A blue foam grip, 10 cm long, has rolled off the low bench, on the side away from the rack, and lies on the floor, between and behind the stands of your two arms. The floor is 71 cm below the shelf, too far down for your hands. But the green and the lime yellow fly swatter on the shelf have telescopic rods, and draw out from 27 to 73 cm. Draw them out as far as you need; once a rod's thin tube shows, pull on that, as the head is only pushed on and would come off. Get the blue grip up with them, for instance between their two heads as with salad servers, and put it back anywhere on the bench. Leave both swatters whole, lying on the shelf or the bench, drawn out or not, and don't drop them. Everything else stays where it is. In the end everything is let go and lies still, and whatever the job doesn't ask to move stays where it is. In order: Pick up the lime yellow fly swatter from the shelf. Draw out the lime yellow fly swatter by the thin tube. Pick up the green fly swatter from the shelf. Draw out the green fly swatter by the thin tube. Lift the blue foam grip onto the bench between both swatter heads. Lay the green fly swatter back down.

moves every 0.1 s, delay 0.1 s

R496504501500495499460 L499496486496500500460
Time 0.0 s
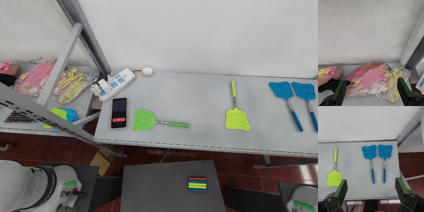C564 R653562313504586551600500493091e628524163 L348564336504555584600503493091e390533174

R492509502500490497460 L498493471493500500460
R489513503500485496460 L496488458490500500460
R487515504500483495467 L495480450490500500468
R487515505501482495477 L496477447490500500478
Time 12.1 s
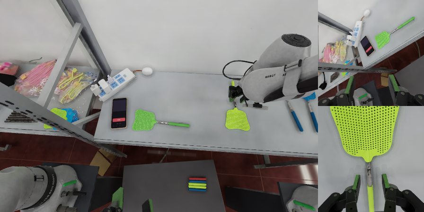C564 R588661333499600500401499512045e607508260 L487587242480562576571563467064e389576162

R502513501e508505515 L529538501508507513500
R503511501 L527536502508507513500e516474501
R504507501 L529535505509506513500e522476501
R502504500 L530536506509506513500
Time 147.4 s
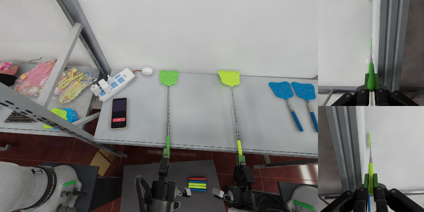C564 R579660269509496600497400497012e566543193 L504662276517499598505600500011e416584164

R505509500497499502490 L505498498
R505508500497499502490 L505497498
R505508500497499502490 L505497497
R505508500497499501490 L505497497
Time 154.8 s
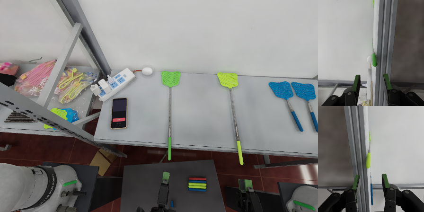C564 R578661248509500600499400500046e570542187 L503661254518499598507600500045e412575163

hold
hold
hold
hold
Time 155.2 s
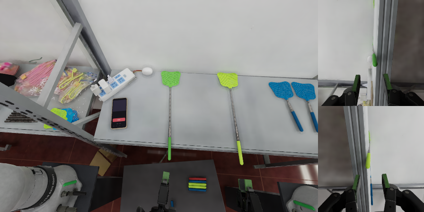C564 R578661248509500600499400500046e570542186 L503661254518498598507600500045e412575163

hold
hold
hold
hold
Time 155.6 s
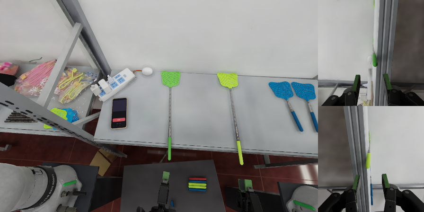C564 R578661248509500600499400500046e570542186 L503661254518498598507600500045e412575163

done
